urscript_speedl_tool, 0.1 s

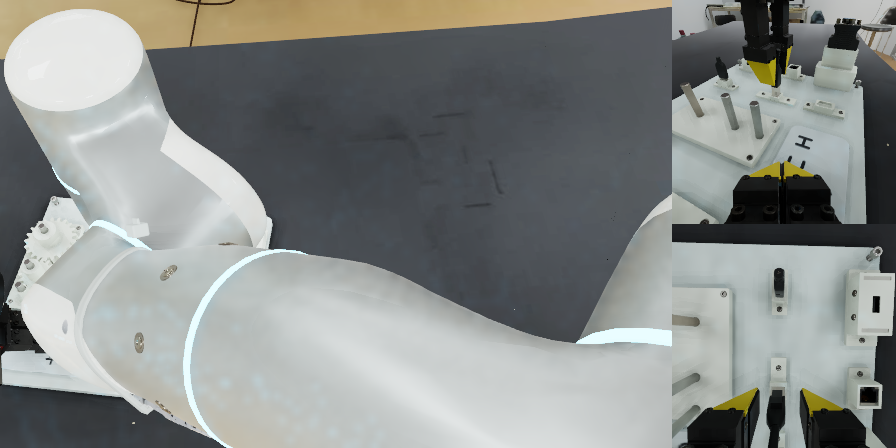R -189 709 359, 0 100 1, 99 0 -11, 30. L -309 735 311, 72 66 22, 29 0 -96, 0. Camera 762, 0 85 53, 100 0 0

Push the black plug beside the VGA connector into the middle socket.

speedl(in_tool([-0.002, 0.004, 0.016, 0.00, 0.00, 0.00]), a=5) # right
rq_move(165) # right
speedl(in_tool([0.004, 0.000, -0.004, 0.00, 0.00, 0.00]), a=5) # left
rq_move(255) # left
